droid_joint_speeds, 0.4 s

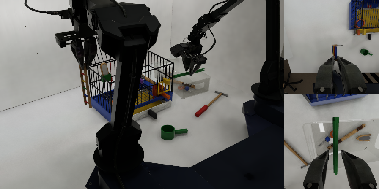R joints -1 15 25 -1 38 -82, 399 -297 99, 19 1 -98, 97 -13 18, 31. L joints -10 -22 25 2 79 -11, 266 253 314, 14 0 -99, -1 -100 0, 6. Camera -485 553 668, 72 -48 -50, -56 -83 0

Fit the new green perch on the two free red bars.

[-0.01, -0.20, 0.58, -0.13, -1.05, 0.03, 0.54, 0.00, 0.00, 0.00, 0.00, 0.00, 0.00, 1.00]
